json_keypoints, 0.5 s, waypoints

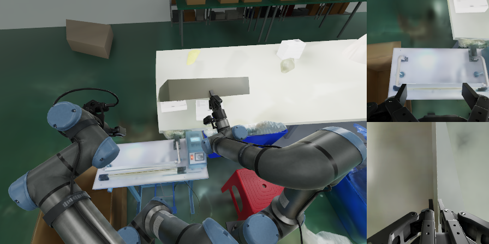R 657 -178 346, 83 22 52, -48 -21 85, 9. L 369 317 374, 47 0 -88, 2 -100 1, 87. Camera -96 35 940, 67 -4 -74, -8 -100 -2
{"right": {"points": [558.2, -204.4, 283.8, 664.5, -175.3, 333.6, 650.5, -181.4, 358.5]}, "left": {"points": [312.6, 316.8, 479.9, 370.5, 263.1, 374.8, 368.1, 370.2, 373.4]}}

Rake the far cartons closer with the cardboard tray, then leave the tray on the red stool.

{"right": {"points": [528.2, -206.7, 283.3, 632.0, -178.7, 337.5, 622.3, -182.9, 354.5]}}
